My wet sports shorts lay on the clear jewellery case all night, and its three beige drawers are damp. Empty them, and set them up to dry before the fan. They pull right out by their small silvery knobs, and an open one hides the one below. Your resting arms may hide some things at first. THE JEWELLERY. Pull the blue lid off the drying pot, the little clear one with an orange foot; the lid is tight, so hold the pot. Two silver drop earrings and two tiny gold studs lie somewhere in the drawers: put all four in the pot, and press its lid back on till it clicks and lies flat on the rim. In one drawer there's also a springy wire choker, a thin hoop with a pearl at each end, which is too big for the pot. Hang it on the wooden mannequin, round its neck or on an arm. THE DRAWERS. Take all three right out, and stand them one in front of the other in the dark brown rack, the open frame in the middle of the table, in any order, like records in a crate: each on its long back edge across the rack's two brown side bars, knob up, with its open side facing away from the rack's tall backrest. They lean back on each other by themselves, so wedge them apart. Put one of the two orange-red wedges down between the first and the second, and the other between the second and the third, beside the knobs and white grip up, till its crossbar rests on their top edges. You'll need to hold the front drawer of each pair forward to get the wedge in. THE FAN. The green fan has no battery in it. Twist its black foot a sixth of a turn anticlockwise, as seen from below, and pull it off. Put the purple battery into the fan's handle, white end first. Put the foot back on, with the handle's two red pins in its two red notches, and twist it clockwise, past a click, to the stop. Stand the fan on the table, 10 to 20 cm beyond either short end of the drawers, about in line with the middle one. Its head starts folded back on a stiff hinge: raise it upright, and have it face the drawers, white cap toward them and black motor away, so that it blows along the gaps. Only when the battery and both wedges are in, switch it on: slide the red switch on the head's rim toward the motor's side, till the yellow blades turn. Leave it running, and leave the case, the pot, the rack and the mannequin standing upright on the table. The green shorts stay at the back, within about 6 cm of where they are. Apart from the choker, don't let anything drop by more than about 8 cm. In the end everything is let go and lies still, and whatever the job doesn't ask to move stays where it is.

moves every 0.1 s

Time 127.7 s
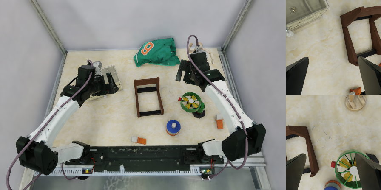C560 R551683382501572570597516482085 L452689370533567567593464490085

R497506489494504503491 L510503492502502495500
R493513478489508506491 L520505485504505491500
R488524458479521513482 L539501476508509479500
R483531443471531518488 L555488474513512469500
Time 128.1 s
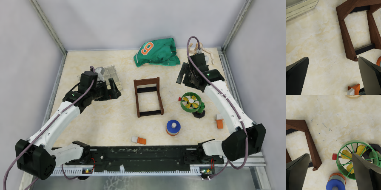C560 R549687375502579561594520471070 L457695364540564565590458486085

R480535436468535517478 L560481474516515465500
R481535436468535514486 L560480474516517465500
R481536435472533509484 L556482473515518468500
R481539432474531505493 L553483471515520470500
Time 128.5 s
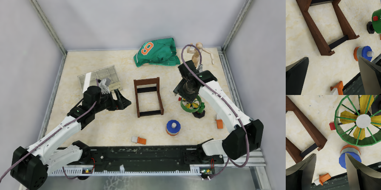C560 R543698358505594535578518440048 L473698353565545562572438469085

R483542429477524500495 L552482470515521473500
R486539431480518497500 L550481469517522475500
R491530442485511496500 L551485469517523479500
R495521452489507496500 L550492469517523483500
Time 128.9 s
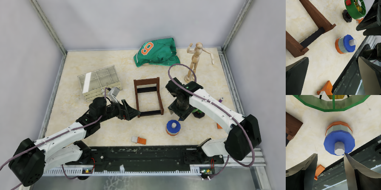C560 R538711339511598514570502428046 L487701343583527548552430450085

R499509471494505497500 L548499472521522490500
R501503483497504498500 L546501474527520494500
R503499491499503499500 L542501481533515497500
R504498492 L538502488537510499500
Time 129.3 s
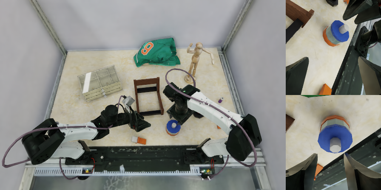C560 R536713335512599511567500426046 L501709332592522531538439430085

R504498492 L533502497538503501500
R504498492 L530501503538498502500
R504499493 L529500506537493502500
R503499494 L530498510537490502500
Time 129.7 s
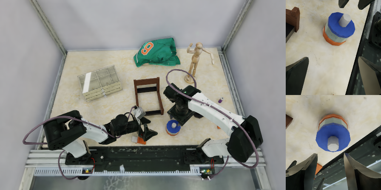C560 R537713334512599511567500426046 L509718327592522532538466414085

R502500497 L532498510535488502500
L533497510533486502500
L535499502526490501500
L535503493520494500500
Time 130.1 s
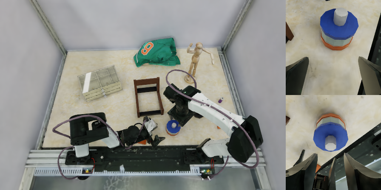C560 R537713333513599510567499426046 L520726324589520541543493410085

L524496498513496497500
L514489503509496495500
L506483508506496494500
L505481508505497493500
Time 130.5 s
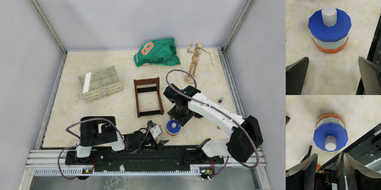C560 R537713333513599510567499426046 L523728322588519543544500410085

L505483507503498494500
L505485506503498495500
L505487504502498495500
L504490503502499496500
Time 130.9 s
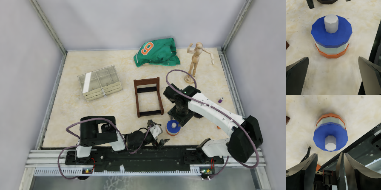C560 R537713333513599510567499426046 L524725323588515545545501411085

L502494502
L501498500
hold
L500502500
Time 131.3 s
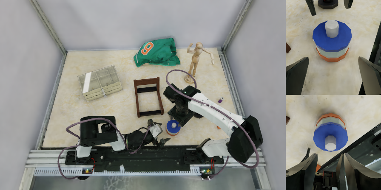C560 R537713333513599510567499426046 L525723324588512546546500411085

L500502500
L500502500
L500502500
L500502500
L499502500
L499502500
L499502499
L499502499
L499502499
L499502499
L499502499
L499502499
L499502499
R499507499 L506504503
R498513499 L512506506
R496520499501501500500 L519508509
R494524501502502501500 L521511510499501501500
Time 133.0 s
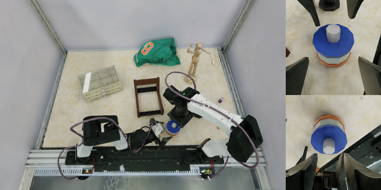C560 R538716332514599509567497426046 L528724326588512547547500412085

R493518503502502502500 L515510506
R495515502 L514509505
R496513501501501501500 L512508505
R498513498 L514507505
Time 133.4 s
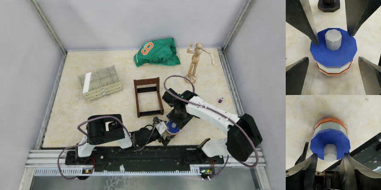C560 R537721332513599510567499426046 L532726328588513546547500412085

R498510497499501500500 L511507504
R499507499 L509505503
R499505499 L508505503
R499504499 L509504504
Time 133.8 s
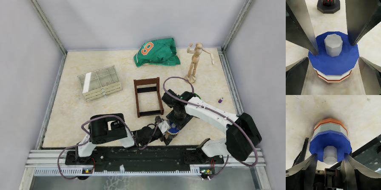C560 R537722332513599510567498426046 L535727330588513546547500411085

R500503498 L509505505500500501500
R500503498 L509505504
R500503498 L507505502
R500503498 L504505502
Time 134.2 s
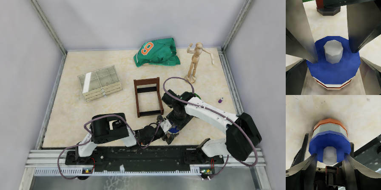C560 R537722332514599510567498426046 L537727331588513546547500412085

R499502499 L501504501
L501504501
L501503501
L501503501
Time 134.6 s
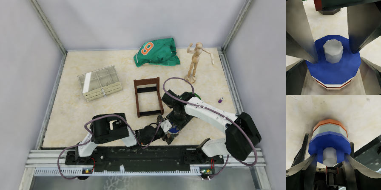C560 R537723332514599510566498425046 L537728331588514546547500412085

L501502501
hold
hold
hold
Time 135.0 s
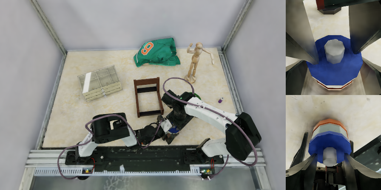C560 R537723332514599510566498425046 L537728331587514547547501412085

hold
R500500499500500500460 L500500499500501500460
R500500499500500500460 L500500499500500499460
R500500499500500500468 L500500500500500500460
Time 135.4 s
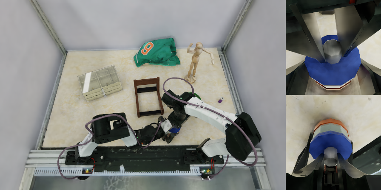C560 R536723332513599510566499425022 L538728331588514545546501411073

R500500499500500500479 L499500501500499499460
R501500499500500500479 L499500501500499499460
R501500499500500500479
R501500500
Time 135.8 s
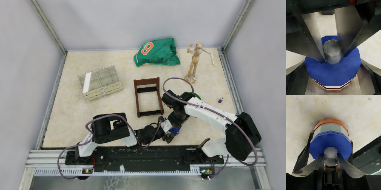C560 R536723332513599510566499425022 L538728331588513545546501411073

R500500500
hold
hold
R500493500
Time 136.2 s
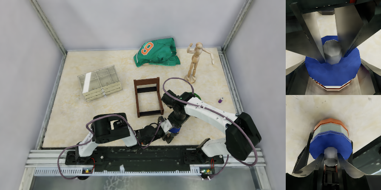C560 R536723332513599510566499425022 L538728331588513545546501411073

R500486500
R502479498499500499490
R503473496498500499490
R503469497 L499502500
R502468497499501500490 L498506499499500503490
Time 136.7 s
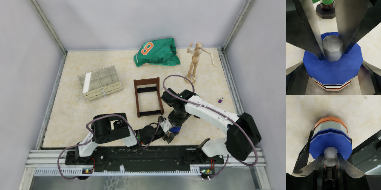C560 R536718332514599509566497425022 L538728331588511545546500411073

R505473498499509501490 L498507499499500504490
R509480499499517502490
R518487502501532503490
R525491505503545503490
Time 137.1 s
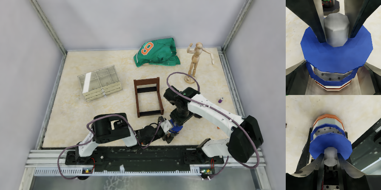C560 R539714333514599507553499415022 L538728331588512545546500411073

R534493504508545503490
R540497499511539501490
R546500495513533500490
R551502495515530499490
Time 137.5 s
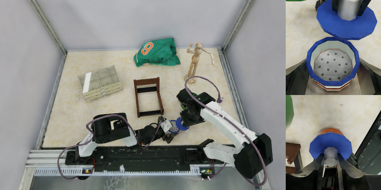C560 R550714332513598512517510402022 L538728331588513545546500411073

R549516491505508497490 L499501500500500500514
R544528488495485496490 L500500501500500500512
R536532488487481496490 L500500500500500500511
R527531491485484498490 L501495500
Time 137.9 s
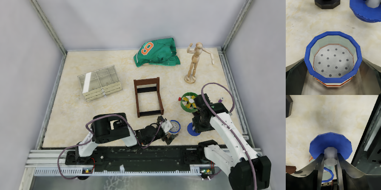C560 R565722326517598506513504401022 L537731331587517545546501411084

R514517498491489500490 L502491501501500496500
R505507502497491501490 L503490501501500495500
R500500506501493501490 L503490501501500495500
R500498506502496501490 L503491501501500495500
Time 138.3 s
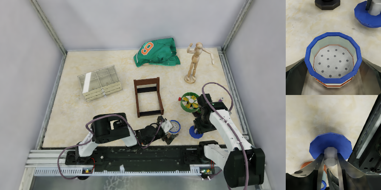C560 R567726325517599500519497402022 L537730331588516545546501411084

R500498504502497501490 L502493500501500496500
R500498503 L501496500
R500498503
R500498502
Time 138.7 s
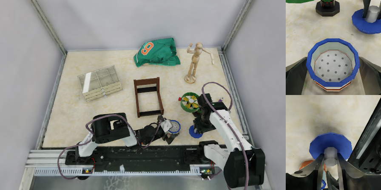C560 R567726325516599501522498402022 L538728331588512546546500411084

R501498502 L499504500
R501498502 L499504500
R501498502 L499504500
R500499502 L499505499
